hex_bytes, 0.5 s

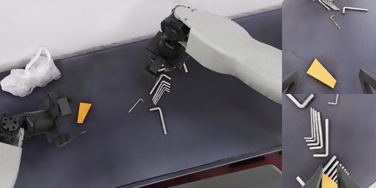R 62 1202 366, -13 97 -21, -84 1 55, 21. L -170 1206 229, 75 60 27, 35 -1 -94, 89. Camera 1258, 0 97 23, 100 0 0

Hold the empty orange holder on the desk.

81A7F381B800800800C4B8087FF7FD8028037FD031
